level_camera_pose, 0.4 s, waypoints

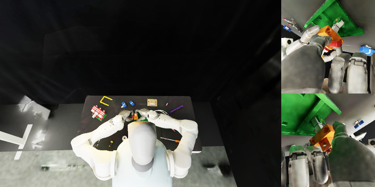R -11 1294 552, -49 87 -7, 13 0 -99, 71, tips -47 -54 206, -43 -136 205, -18 -76 102, 2 -77 94, 20 -85 82. L -61 1271 546, 49 87 9, -18 0 98, 21, tips -44 85 194, -43 113 194, -20 77 100, 0 79 94, 18 86 83. Camera 1366, 1 84 54, 100 -1 0
R497824388451587493513500401071t500500500i500500500m500500500r500500500l500500500 L485818387549587509482500598021t500500500i500500500m500500500r500500500l500500500

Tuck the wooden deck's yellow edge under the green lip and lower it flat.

R499816388451587493513500401073i500501500 L482810386549587509481500598023t500501500i500499500
